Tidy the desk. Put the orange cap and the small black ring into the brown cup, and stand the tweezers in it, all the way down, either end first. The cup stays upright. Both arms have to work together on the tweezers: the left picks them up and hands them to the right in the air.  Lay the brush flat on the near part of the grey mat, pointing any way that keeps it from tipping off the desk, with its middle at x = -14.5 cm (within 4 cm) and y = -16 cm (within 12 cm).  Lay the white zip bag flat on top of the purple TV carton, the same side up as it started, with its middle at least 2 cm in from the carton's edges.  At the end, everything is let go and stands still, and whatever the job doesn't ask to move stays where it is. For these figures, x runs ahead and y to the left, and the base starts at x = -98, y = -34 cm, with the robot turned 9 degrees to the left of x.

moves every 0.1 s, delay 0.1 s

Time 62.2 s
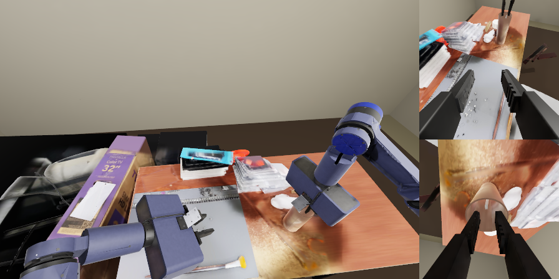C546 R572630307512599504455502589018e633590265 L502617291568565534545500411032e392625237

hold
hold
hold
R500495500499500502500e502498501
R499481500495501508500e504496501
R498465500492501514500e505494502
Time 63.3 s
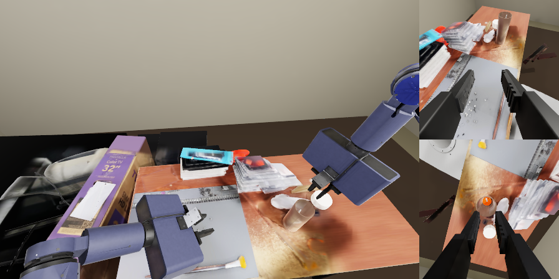C546 R571610308485598492455500589018e636586266 L502617291568565534545500411032e392625237

hold
hold
hold
hold
hold
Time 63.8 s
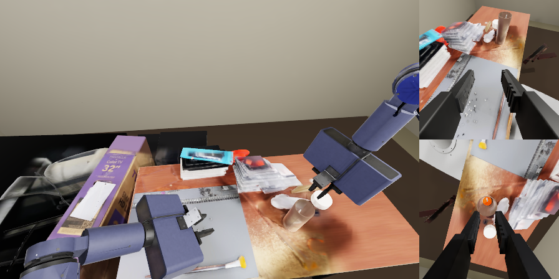C546 R571609308485598492455501589018e636586266 L502617291568565534545500411032e392625237

hold
hold
hold
hold
hold
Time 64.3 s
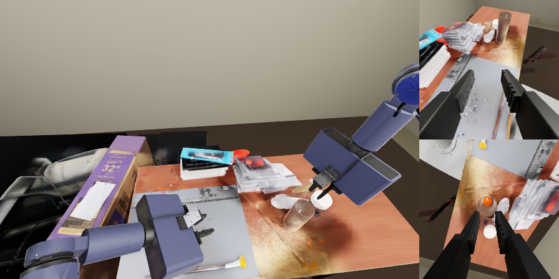C546 R571610308485598492455501589018e636586266 L502617291568565534545500411032e392625237

hold
hold
hold
hold
hold
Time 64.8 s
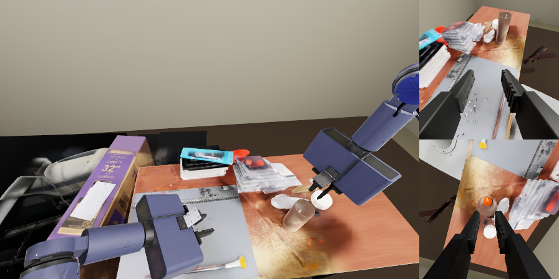C546 R571610308485598492455501589018e636586266 L502617291568565534545500411032e392625237

done
